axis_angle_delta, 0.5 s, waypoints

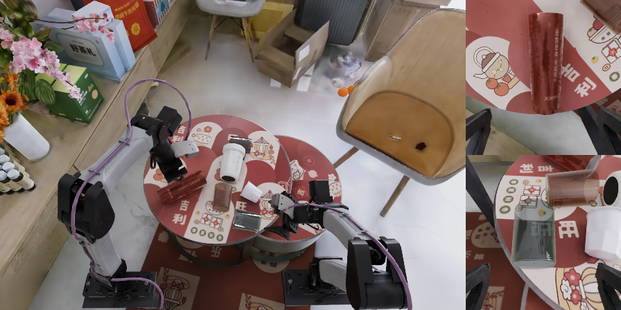R 197 -170 93, 18 81 -55, 98 -22 0, 90. L 333 151 175, 7 -11 -99, -87 -49 -1, 90. Camera -129 -27 975, 54 -2 -84, -1 -100 2

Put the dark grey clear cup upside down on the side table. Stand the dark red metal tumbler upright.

right position: -0.7 0.6 0.4; rotation: 0.80 0.07 0.59 3.2
left position: -0.2 -0.3 0.4; rotation: -0.17 0.57 -0.80 1.1
